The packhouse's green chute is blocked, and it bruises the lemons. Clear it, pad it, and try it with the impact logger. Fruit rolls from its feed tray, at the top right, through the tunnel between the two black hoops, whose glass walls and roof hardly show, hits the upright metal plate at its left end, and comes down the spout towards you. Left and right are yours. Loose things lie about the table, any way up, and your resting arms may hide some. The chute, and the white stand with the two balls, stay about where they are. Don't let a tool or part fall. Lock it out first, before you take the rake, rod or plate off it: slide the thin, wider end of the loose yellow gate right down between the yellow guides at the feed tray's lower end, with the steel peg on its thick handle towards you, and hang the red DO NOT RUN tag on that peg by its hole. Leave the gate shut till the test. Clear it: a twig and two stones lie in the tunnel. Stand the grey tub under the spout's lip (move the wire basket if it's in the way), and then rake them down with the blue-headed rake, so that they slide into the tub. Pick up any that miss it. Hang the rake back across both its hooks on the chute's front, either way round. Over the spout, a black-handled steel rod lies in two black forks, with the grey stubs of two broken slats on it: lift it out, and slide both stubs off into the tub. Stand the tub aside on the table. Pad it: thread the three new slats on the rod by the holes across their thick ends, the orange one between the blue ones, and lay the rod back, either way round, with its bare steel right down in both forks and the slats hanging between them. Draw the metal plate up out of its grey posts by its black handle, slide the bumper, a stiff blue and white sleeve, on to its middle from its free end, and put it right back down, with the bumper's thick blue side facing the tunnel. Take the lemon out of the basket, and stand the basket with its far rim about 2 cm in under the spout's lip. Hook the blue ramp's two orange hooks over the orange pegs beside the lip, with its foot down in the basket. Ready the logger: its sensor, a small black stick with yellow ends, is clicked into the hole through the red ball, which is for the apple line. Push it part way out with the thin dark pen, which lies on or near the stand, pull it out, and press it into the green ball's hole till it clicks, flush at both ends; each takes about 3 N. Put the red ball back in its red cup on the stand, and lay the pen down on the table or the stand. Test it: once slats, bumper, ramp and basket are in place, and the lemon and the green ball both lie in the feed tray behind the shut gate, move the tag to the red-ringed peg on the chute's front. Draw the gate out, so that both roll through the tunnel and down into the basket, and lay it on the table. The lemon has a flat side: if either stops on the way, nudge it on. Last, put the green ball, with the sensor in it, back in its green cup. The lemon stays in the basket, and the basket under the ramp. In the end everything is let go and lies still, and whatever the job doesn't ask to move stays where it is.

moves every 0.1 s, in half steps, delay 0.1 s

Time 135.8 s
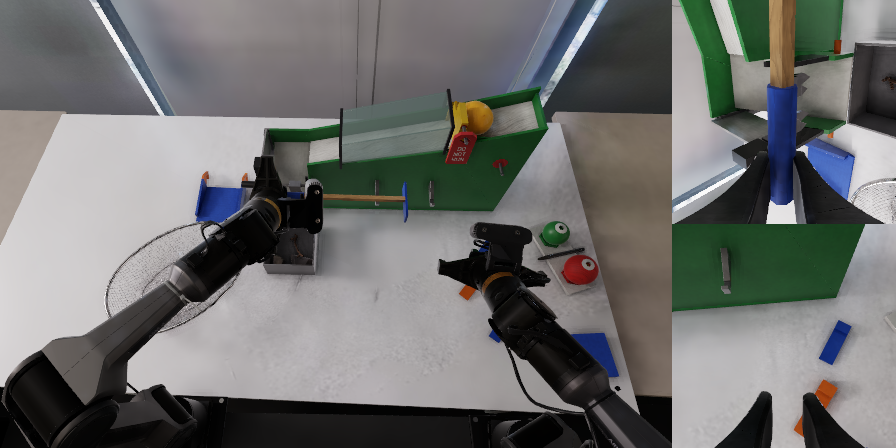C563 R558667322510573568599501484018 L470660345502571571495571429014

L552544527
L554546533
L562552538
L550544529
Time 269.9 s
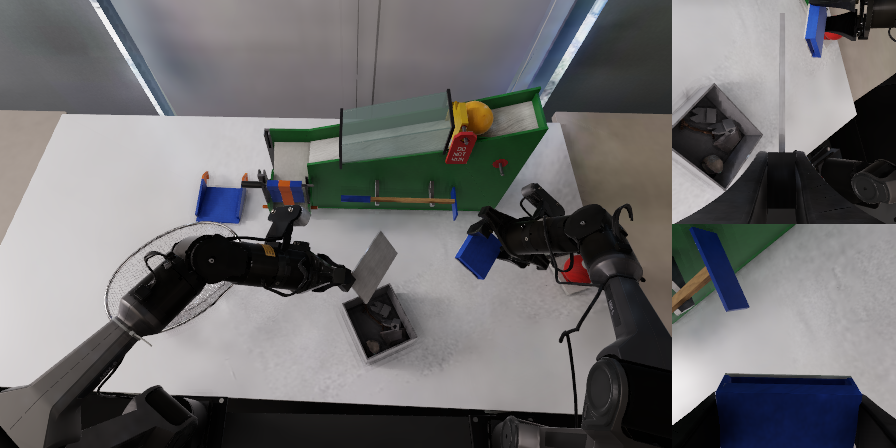C563 R565682336461586533572551453070 L499649302574566514566433465014

R428448536504510526490 L506496500
R444456529503508520490 L504498500
R441456526501508520490
R435452524499508522490
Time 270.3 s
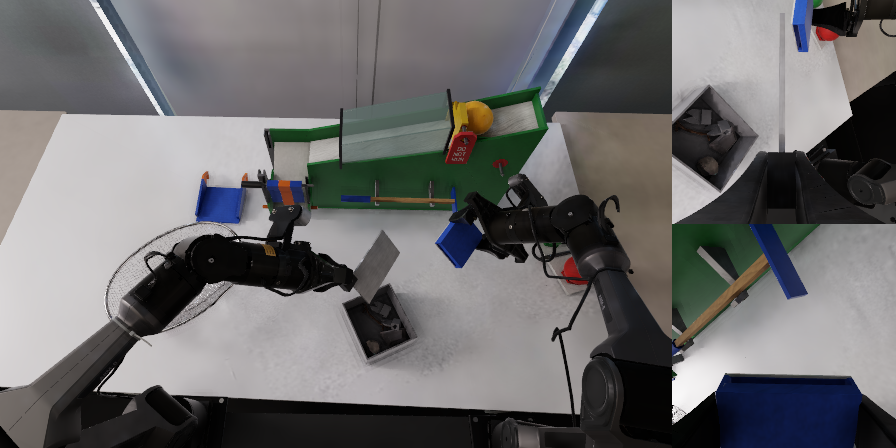C563 R555677340453581534563558449070 L500649302575565514565432465014

R425446525500508526490
R441454520501506520490
R443454515499506520490
R443454511499504520490
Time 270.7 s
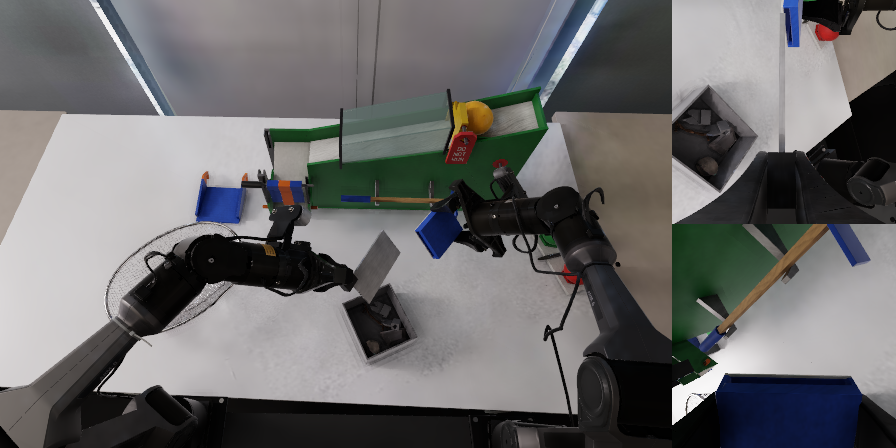C563 R544671342444575534553564445070 L500649302575565514565432465014

R443454511499504520490
R449456511499504518490
R461462510501502514490
R470470502503502510490
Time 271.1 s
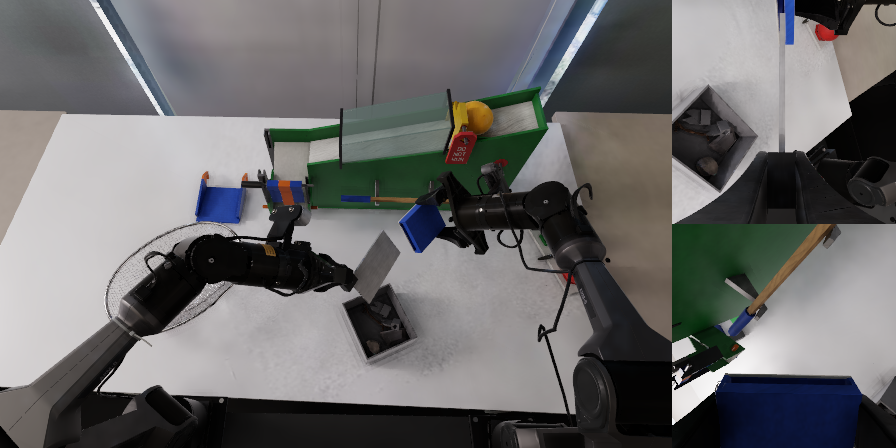C563 R537668342439571533546567442070 L500649302575565514565432465014

R476474495502502506490
R480476493504502504490
R483478491504502504490
R487476491506502504490
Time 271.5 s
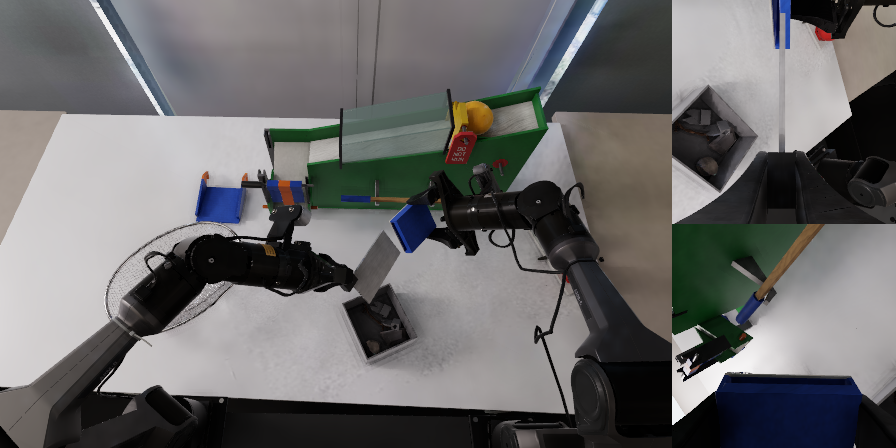C563 R533667340436571531545567440070 L500649302575565514565432465014

R488476493506502504490
R488474495508502504490
R492474498508504502490
R496476502508504502490
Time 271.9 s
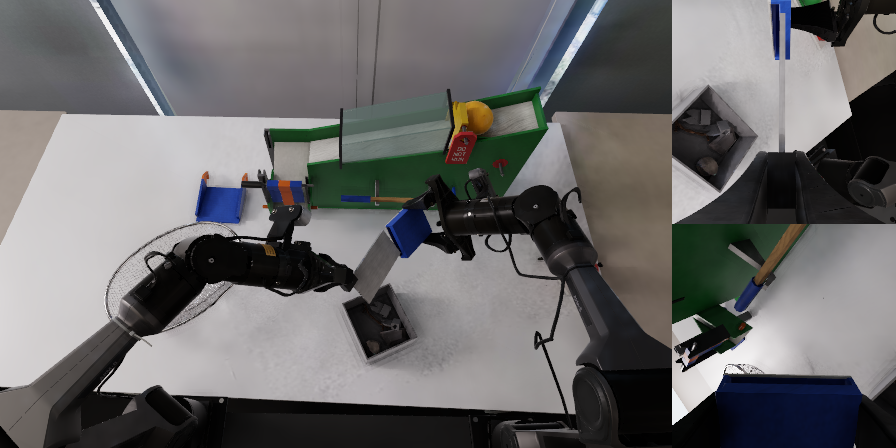C563 R531667338435570531544567440070 L500649302575565514565432465014

R500478506508504502490
R502480506508504500490
R500480506508502500490
R500478508508502500490
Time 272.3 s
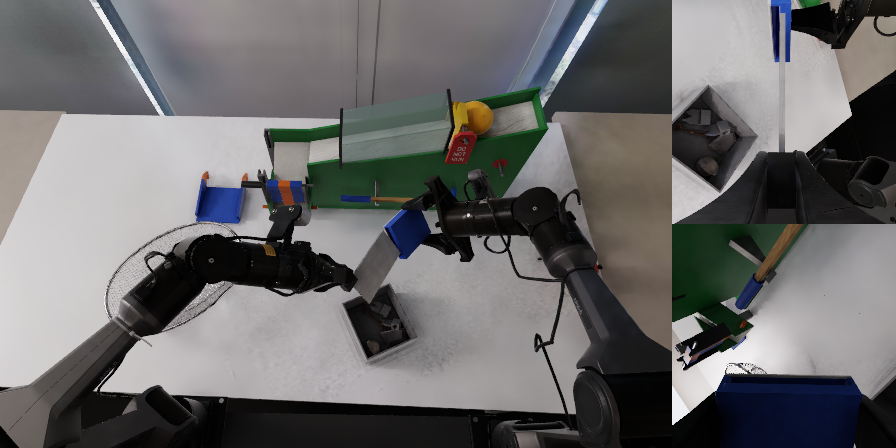C563 R530666338436570532544567440070 L500649302575565514565432465014

R500482506506502500490
R500486506
R500490504
R500492504
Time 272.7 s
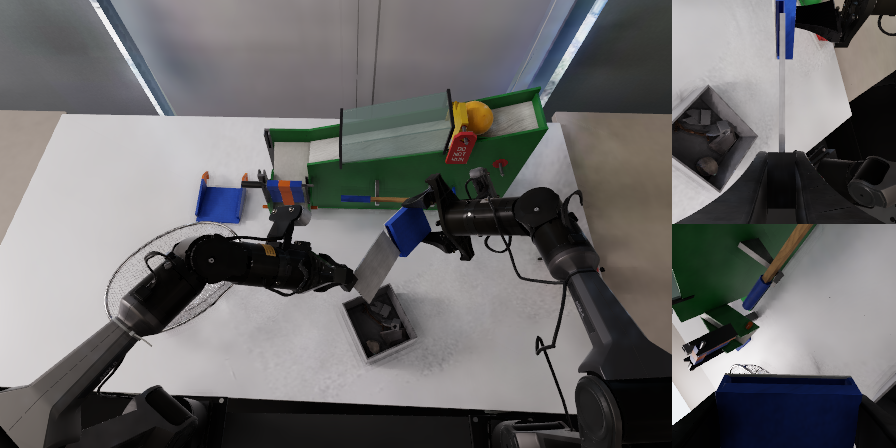C563 R530664338436569533543568441070 L500649302575565514565432465014

R500496502
hold
hold
hold
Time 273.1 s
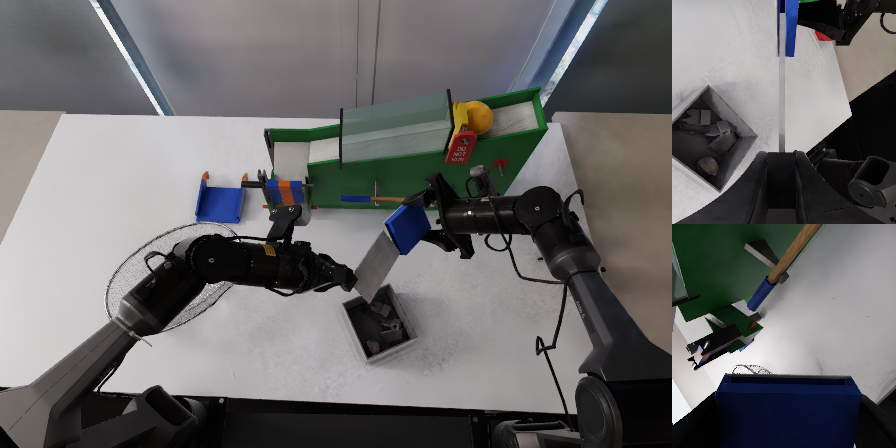C563 R530664339436569534543569441070 L500649302575565514565432465014

hold
R504502502502496496490
R506504504504490494490
R506504502504492494490
R502508498502492496490
R500512496
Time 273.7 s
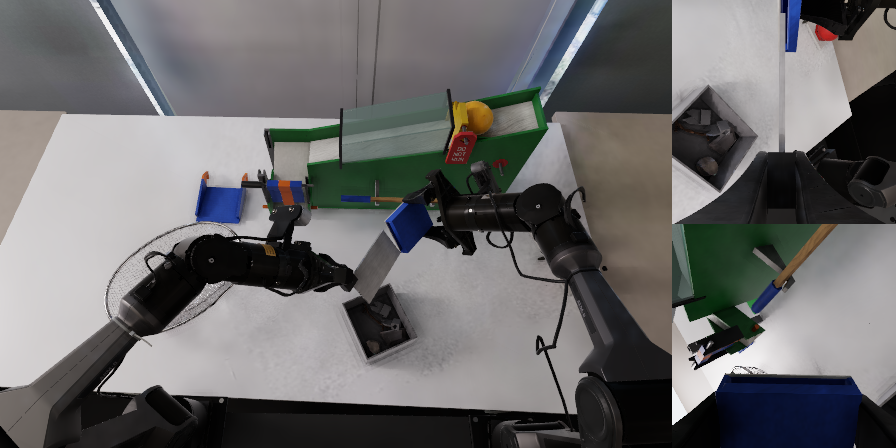C563 R531662340437569535546570445070 L500649302575565514565432465014

R500512496
R500512496
R500512496
R500510496
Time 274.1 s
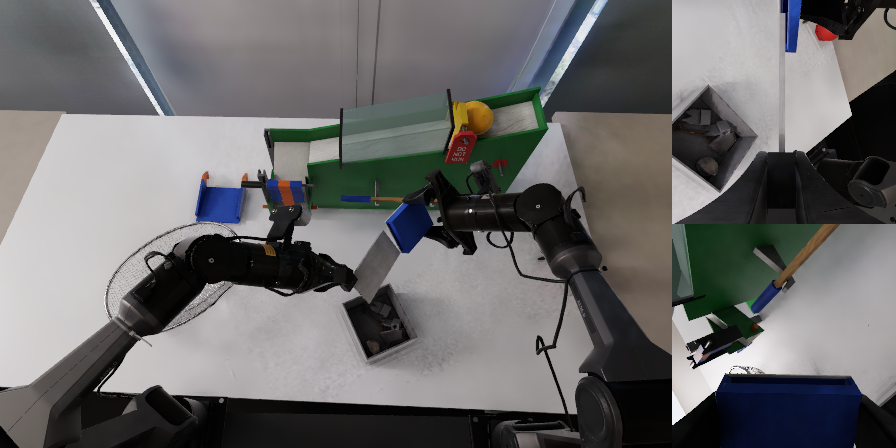C563 R531663340437569534547570446070 L500649302575565514565432465014

R500508498
R500506498
hold
hold
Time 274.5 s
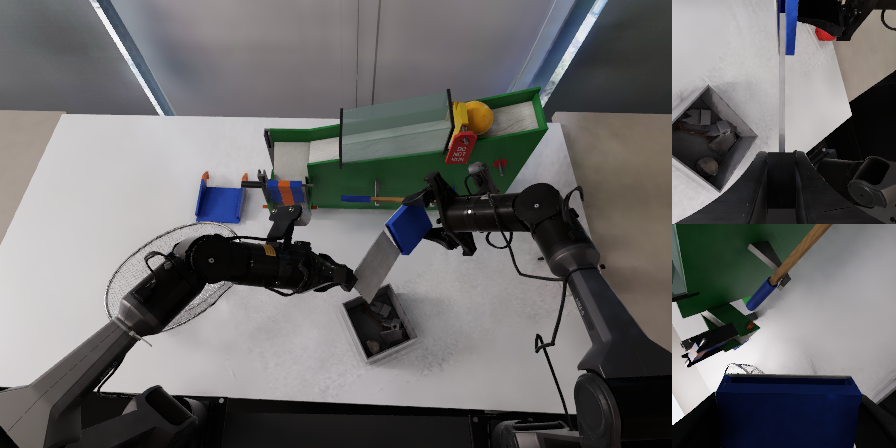C563 R531664339436570533548569446070 L500649302575565514565432465014

hold
R498500496
R493498490
R491498488
R489498485
R487494483
R489492487
R493492490
